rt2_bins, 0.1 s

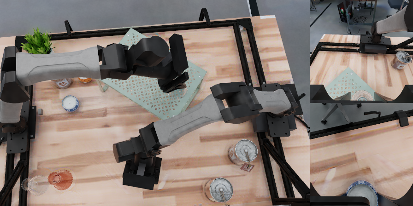R -175 16 21, -51 13 -85, 22 97 1, 62. L 64 -116 238, 7 -84 -54, -100 -9 1, 47. Camera -267 -17 993, 32 -2 -95, -5 -100 0

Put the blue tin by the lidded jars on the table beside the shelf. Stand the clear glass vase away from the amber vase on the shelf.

0 128 128 128 128 128 128 0 128 128 128 128 128 128 0
